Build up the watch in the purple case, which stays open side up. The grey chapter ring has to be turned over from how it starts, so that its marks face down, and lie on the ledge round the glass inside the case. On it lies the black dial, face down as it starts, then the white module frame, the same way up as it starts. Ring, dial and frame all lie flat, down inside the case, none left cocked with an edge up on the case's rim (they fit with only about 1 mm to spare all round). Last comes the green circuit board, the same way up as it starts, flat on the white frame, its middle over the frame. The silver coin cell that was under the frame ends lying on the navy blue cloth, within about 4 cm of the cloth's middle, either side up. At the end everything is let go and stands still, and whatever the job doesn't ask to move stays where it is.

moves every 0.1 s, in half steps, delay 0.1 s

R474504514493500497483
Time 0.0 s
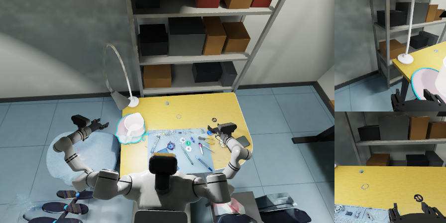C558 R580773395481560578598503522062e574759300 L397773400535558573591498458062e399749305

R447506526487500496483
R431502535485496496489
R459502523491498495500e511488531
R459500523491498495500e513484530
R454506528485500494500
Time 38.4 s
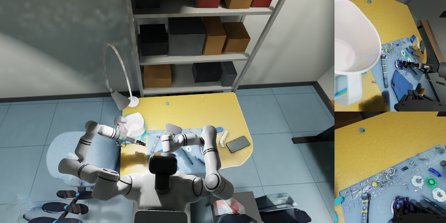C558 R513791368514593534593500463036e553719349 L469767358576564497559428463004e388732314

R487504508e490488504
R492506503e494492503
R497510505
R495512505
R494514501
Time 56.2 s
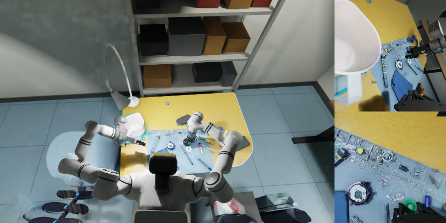C558 R540800375500600500588500548036e581718342 L469767358576564497559428463004e388732314

R502502500500500500492
R502502500500500500492
R502500500500500498492
hold
R502470500
R502440500
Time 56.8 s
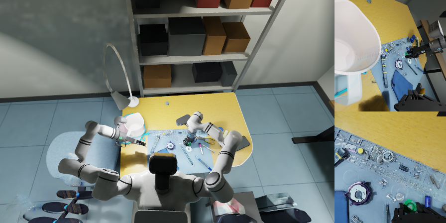C558 R540799374500600500588500548034e581718342 L469767358576564497559428463004e388732314

R479452497502514502490
R461482486502528500490
R450494479500530500490
R449494482500530500490
R449494482500532500490
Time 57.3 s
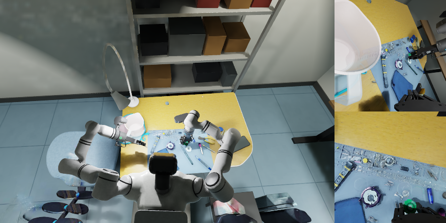C558 R533792371500600500596500528034e577715345 L469767358576564497559428463004e388732314

R446492480500530500490
R448492480500530502490
R449494482500530502490e461516508
R451494481500530500490e455516507
R448494478500530500490
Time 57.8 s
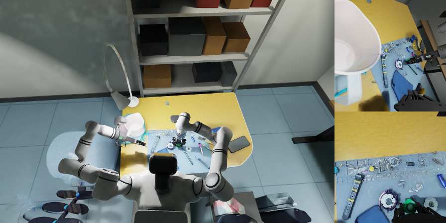C558 R521791367500600500600500497034e568717347 L469767358576564497559428463004e388732314

R452494481500528500490
R459496484500522500490
R468496489500518500490
R481496493500510500490
R485496494500508500490
